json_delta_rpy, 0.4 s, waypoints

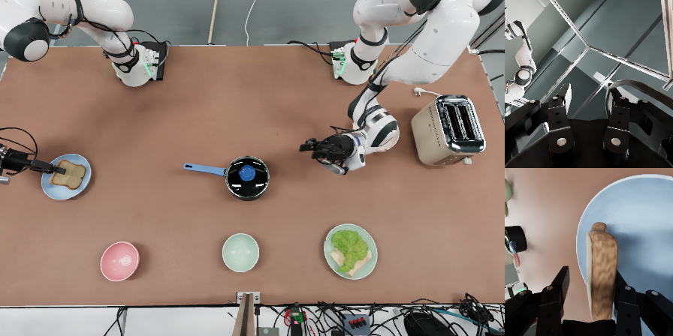R 513 -729 75, 10 74 -66, -12 -65 -75, 50. L 530 202 311, 30 -83 47, 65 54 54, 50. Camera 832 25 1035, -32 0 -95, 1 100 0

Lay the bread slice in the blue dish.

{"right": {"position": {"x": 3.9, "y": -37.2, "z": -24.7}, "rotation": {"roll": -0.8, "pitch": -0.6, "yaw": 0.3}}, "left": {"position": {"x": 0.1, "y": 0.1, "z": 0.0}, "rotation": {"roll": 0.0, "pitch": 0.1, "yaw": 0.0}}}
